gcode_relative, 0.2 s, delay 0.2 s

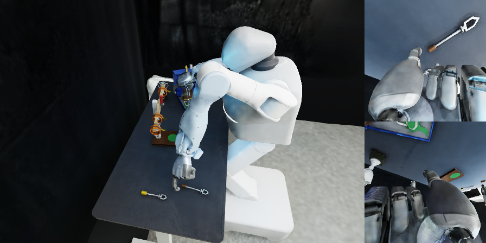R 442 -252 144, 27 0 -96, -93 25 -26, 38, tips -56 -69 199, -52 -114 199, -27 -76 98, -7 -80 92, 11 -87 83. L 362 360 55, -20 -3 -98, 9 99 -5, 64, tips -56 60 200, -56 136 200, -22 76 100, -3 78 94, 16 85 83. Camera 309 932 973, 7 -74 -67, -100 -10 0

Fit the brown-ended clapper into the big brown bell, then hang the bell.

T1 G91 G1 X-2.5 Y-10.1 Z-2.0 A-0.6 B0.8 C-1.8 S40.0
T2 G91 G1 X0.0 Y0.0 Z0.0 A0.0 B0.0 C0.0 S65.8
